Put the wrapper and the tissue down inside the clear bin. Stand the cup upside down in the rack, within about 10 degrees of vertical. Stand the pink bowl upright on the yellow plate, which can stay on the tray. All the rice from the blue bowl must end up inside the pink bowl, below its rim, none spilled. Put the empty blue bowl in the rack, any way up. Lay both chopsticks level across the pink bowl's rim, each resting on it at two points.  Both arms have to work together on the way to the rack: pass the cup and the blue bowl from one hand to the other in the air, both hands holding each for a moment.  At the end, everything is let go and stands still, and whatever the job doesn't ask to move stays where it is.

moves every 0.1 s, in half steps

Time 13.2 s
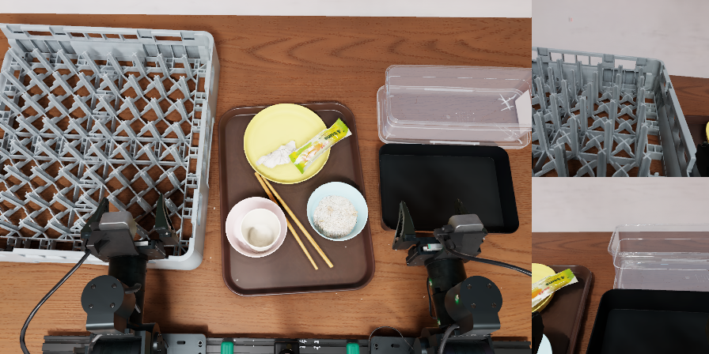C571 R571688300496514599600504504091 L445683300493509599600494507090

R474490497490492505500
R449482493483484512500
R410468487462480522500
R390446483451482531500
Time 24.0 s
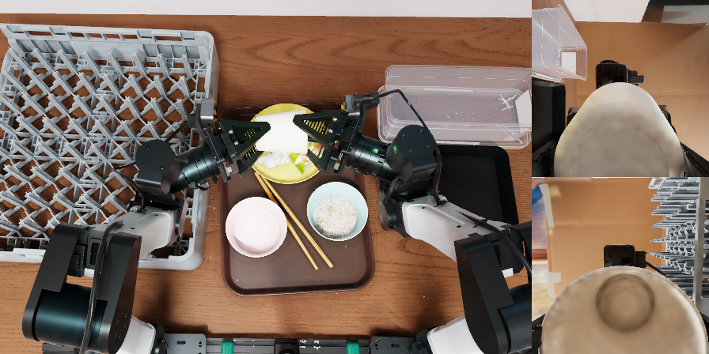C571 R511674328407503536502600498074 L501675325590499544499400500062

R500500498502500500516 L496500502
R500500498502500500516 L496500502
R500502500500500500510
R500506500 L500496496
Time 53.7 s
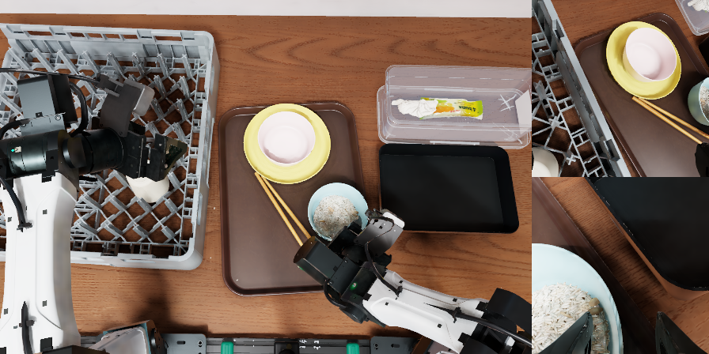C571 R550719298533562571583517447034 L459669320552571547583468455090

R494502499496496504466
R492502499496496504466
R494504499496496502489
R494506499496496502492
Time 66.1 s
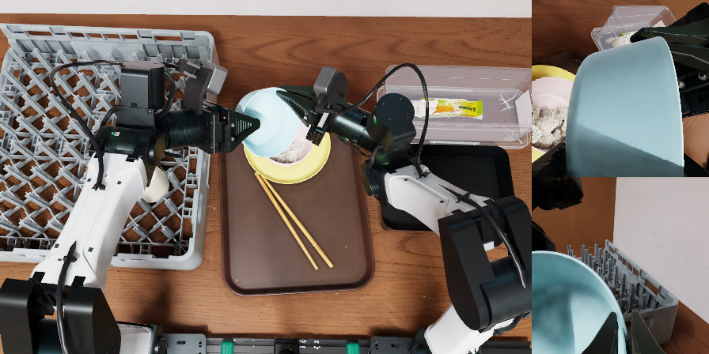C571 R505668344412497546547493588007 L493673331581547536559438448049

L502506502498500500460
R502500504 L504504500498502498460
L502502500498502498460
L502502500498502498460
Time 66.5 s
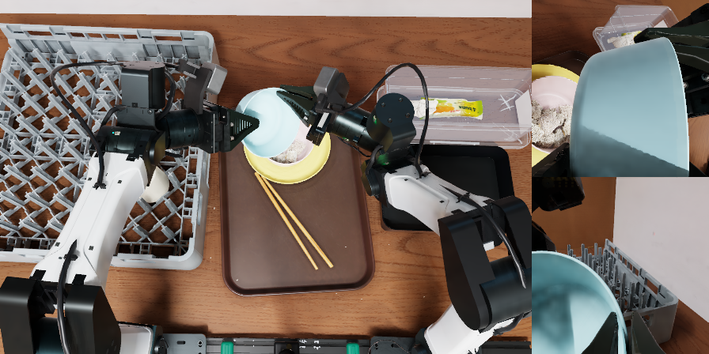C571 R506668344412498547547493588007 L493673331580547536559438449047

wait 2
R500496502
R500496502
R500496502
R500496502
R500496502500502500529
R502496502500502500529
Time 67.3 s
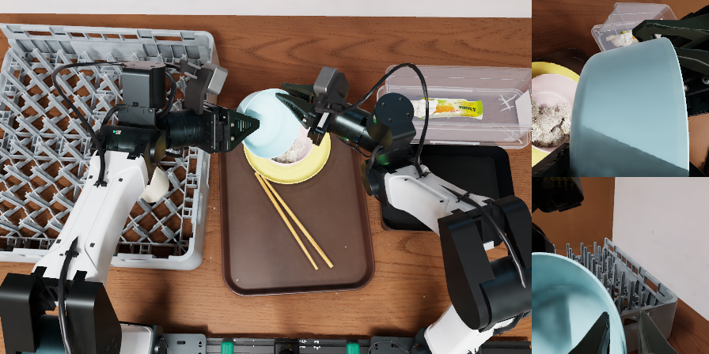C571 R506669344412498547547493588025 L493674330582547534558436449047

R500496502500502500519 L502496500
R500496498 L496492504504498504490
R500496498 L495494507504496504490
R500496496 L495494507506496503490
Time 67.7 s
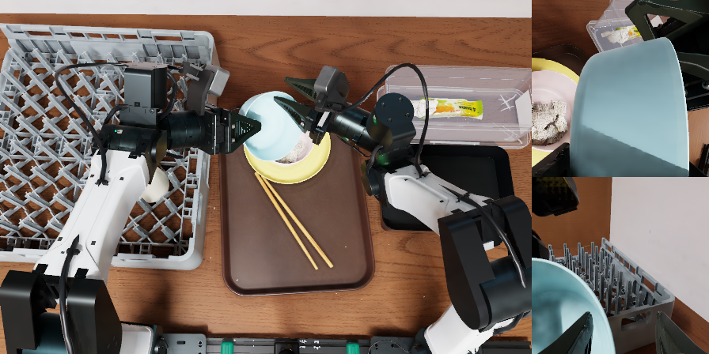C571 R506669344412498548548493587034 L494674330582546533557435449047

R500496496 L495494507506496503490
R500496496 L495494507504496504490
R528494477 L496494502
R558490456 L498494502
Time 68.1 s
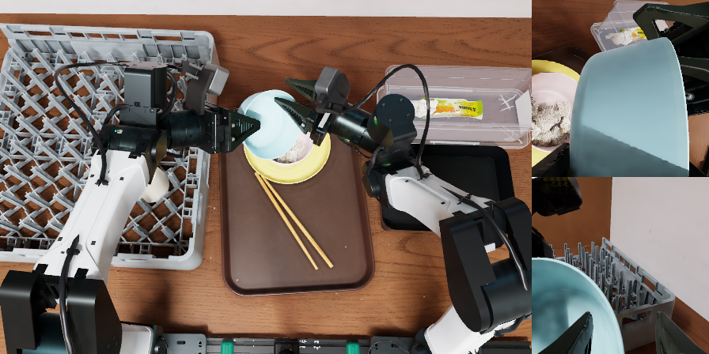C571 R508668343413498549549493587034 L493675331581547534558437449047

R571496430490502499500 L483472512515498507490
R572502418480502498500 L470450521527496511490
R531520410457502492517 L443436530549498527490
R499532412440506488517 L419434534563500542490
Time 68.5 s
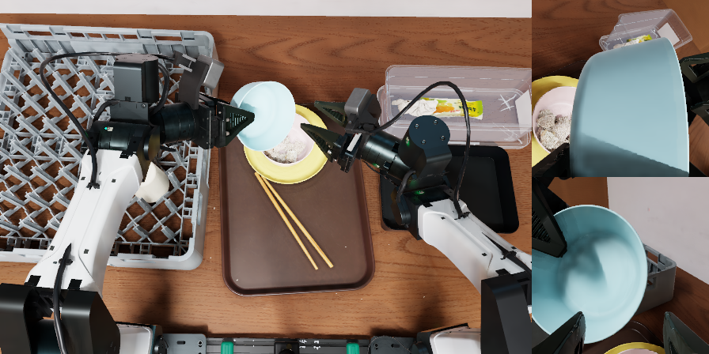C571 R518669333415508552552503585043 L491670333579548539562445444047

R482534423437514478508 L404452540568502557490
R475532436443520470500 L400468544569506569490
R483546449447526457500 L398490547564510578490
R486548461456528448500 L394502547561512582490
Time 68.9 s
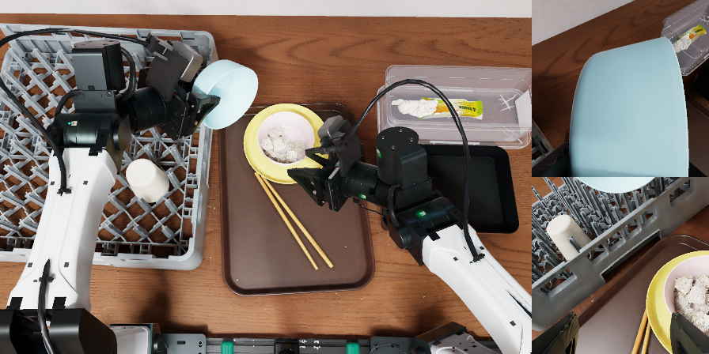C571 R514680315422545543559529575050 L476664339564553555571486431047

R490574461461526436500 L393518551553514587490
R492596461462526427500 L389534552545516590490
R500610464470524421500 L388546550536518593490
R510614463478522418500 L386558548528518594490
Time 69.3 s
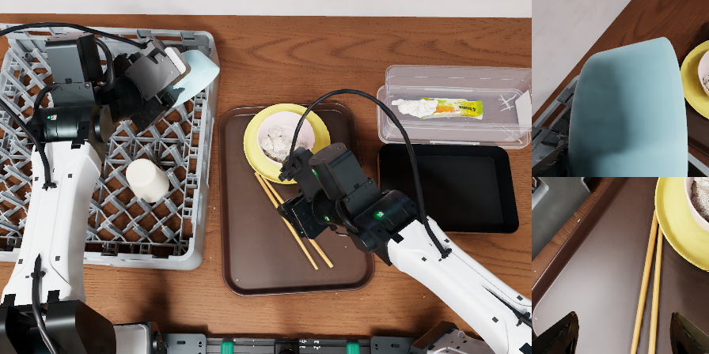C571 R512699300456586527575518563050 L459666347542561568559539429047

R519578486493520436500 L392564545522522596490
R519542510503520455500 L398568543518524597490
R514512523508516475500 L398562543514524595490
R504502522507512487500 L394560541510522594490
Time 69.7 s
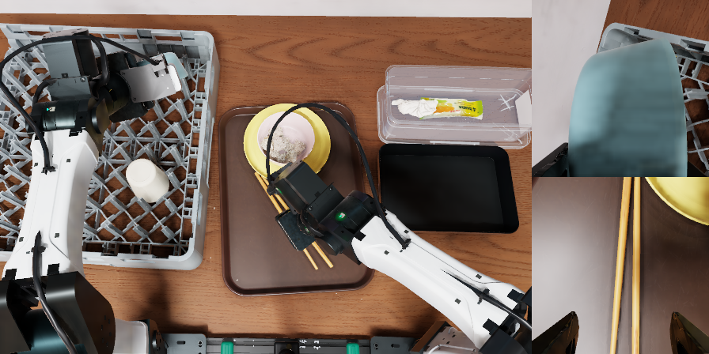C571 R515707298480594527581501558050 L445672353520566572524568431047

R497502514504506496500 L409556529504516576490
R495504509 L426550520498510561490
R493504507 L453540509494506537490
R493504507 L468538503492502519490
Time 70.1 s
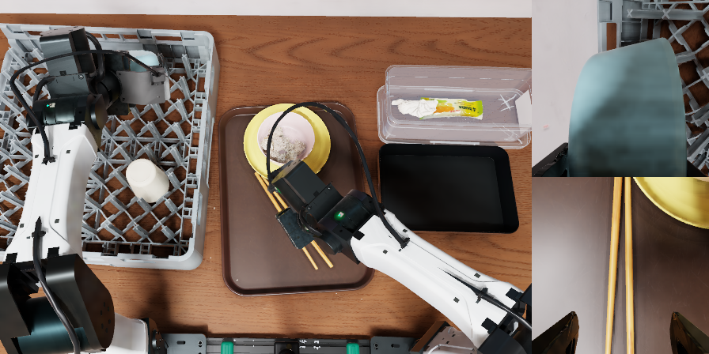C571 R515707299482594529582499557050 L436675357506567574499574433047

R492504505 L478534500491498509490
R494502503 L482530500492496503490
L484530500492496501490
L486530499492496501490
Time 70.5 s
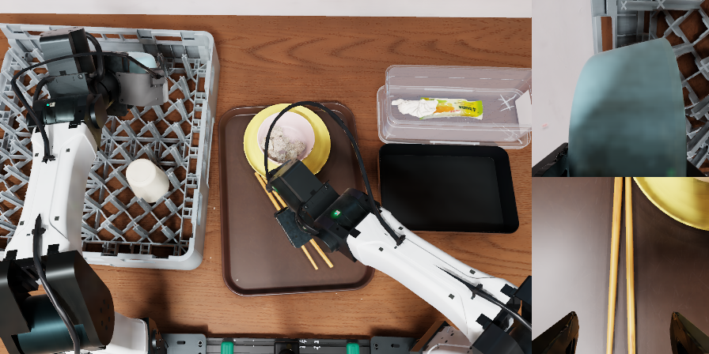C571 R515707300482594528583499556050 L435677357504568573496574432047

L488526499494496501490
L494516499
L498508498
L500508498
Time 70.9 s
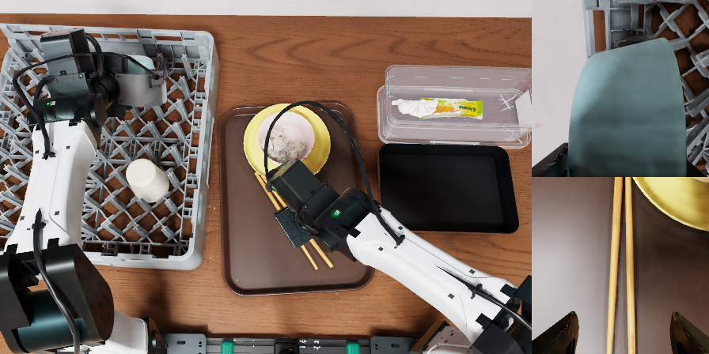C571 R515707300482594528583499556050 L434678357503569572497572431047

L500506498
L500506498
L500506498
L502506498
L502506498
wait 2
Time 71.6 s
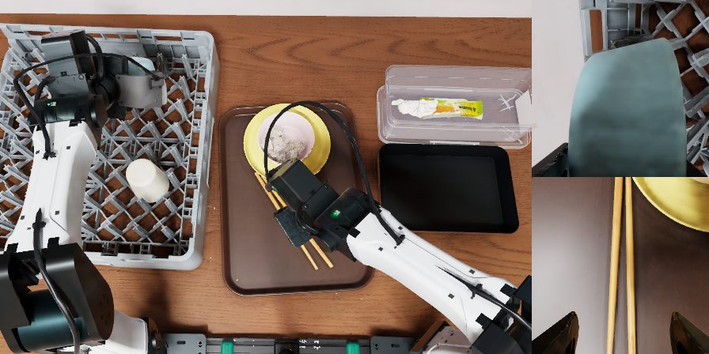C571 R515707300482594529583499556050 L434679357503569572497572431046

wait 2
R507526493498500496493 L507520485502500498490
R515552486493500493493 L511542473504502500490
R520586482491500491500 L510552465
R526614477489500487500 L509532471506502499490
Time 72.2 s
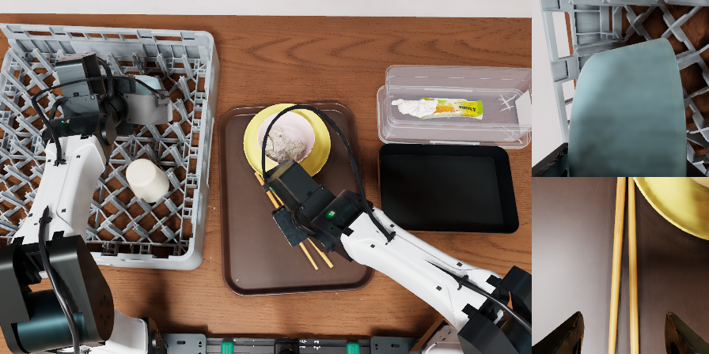C571 R513711301480593530583499556044 L434690354503571570498570429046

R526616477491500489500 L506506481510502501490
R524606479493498491500 L504502483510502501490
R522576482495498492500 L503514486506502499490
R522554484495498492500 L503526488
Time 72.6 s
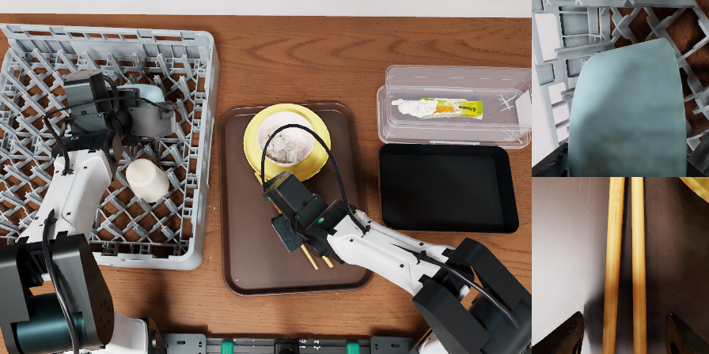C571 R513726301481594529583499556044 L435696351503569573498573432046

R520534484495500494500 L501534490500502500490
R522528482495500492500 L501542490
R518520484495500492460 L501536494
R513514491497498494460 L499528494
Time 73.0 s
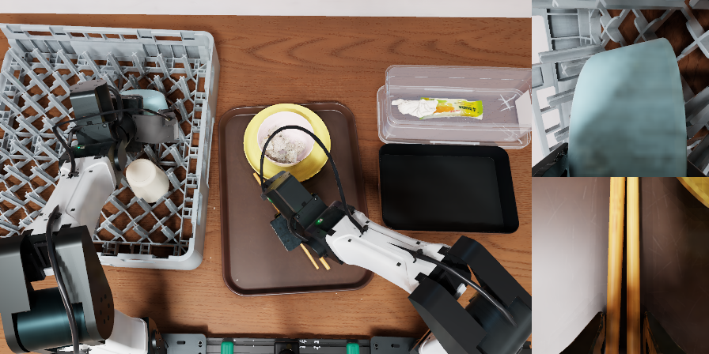C571 R512726302480593530583500556017 L435701351504568574498574432046

R515514492497500494480 L499514494
R515514492497500494487 L499510494
R515514492497500494487 L498498502500500500523
R515514492497500494487 L497488508504500502523
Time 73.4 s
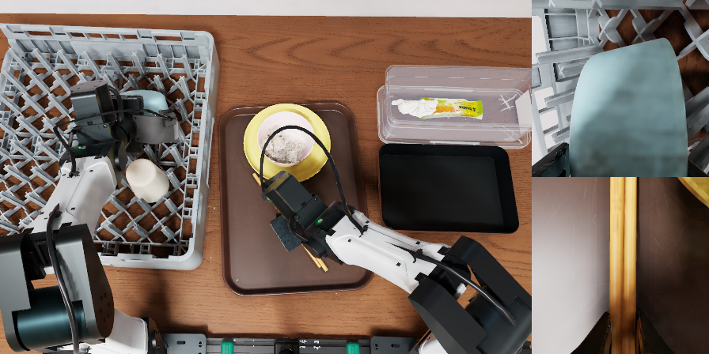C571 R512726302480593530582500557013 L435701351504568574498574432058

R513506487 L497488508504500502520
R508498481498498496490 L497490508
R496466482502500500490 L497476492
R482436486504500504490 L498462478504500502500
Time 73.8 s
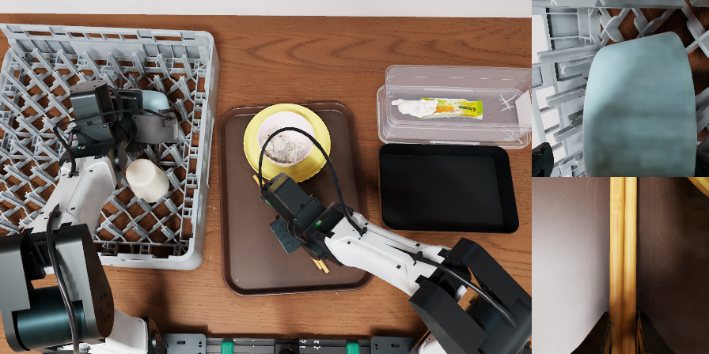C571 R512726300482594529582498557013 L435701351504568573498573432068

R479394492505500508490 L498438460506500501500
R477362508509502513490 L499410450510502503500
R485356526509506513490 L499380450514502503500
R494370535509508511490 L503368451515504505500
